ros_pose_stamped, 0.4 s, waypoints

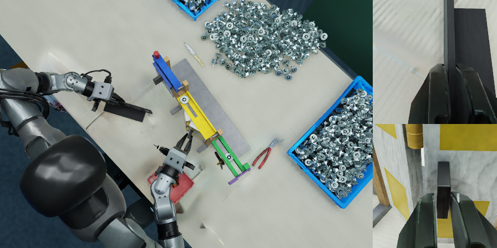R 278 -61 112, 93 32 -20, 32 -95 -2, 9. L 206 185 37, 39 -69 -61, -87 -49 0, 5. Camera 201 -133 1013, 11 12 -99, 72 -69 0
right_pose: {position: {x: 0.2782, y: -0.0606, z: 0.1117}, orientation: {x: -0.767, y: -0.118, z: -0.621, w: 0.110}}
right_gripper: {position: 0.0089}
left_pose: {position: {x: 0.2057, y: 0.1850, z: 0.0368}, orientation: {x: 0.774, y: -0.453, z: 0.382, w: 0.223}}
left_gripper: {position: 0.0047}

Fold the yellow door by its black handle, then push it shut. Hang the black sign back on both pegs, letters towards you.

right_pose: {position: {x: 0.2858, y: -0.0559, z: 0.1127}, orientation: {x: -0.774, y: -0.059, z: -0.629, w: 0.051}}
right_gripper: {position: 0.0028}
left_pose: {position: {x: 0.2056, y: 0.1852, z: 0.0367}, orientation: {x: 0.774, y: -0.453, z: 0.381, w: 0.223}}
left_gripper: {position: 0.0000}
